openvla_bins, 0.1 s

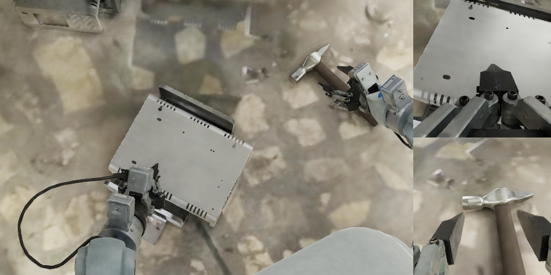R 277 -136 1415, -50 -41 76, 75 -64 15, 58. L -102 60 1293, 22 -52 82, 97 19 -14, 0. Camera 1434, 0 -23 -97

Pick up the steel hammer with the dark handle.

129 127 131 127 128 126 145 129 127 130 127 129 131 0
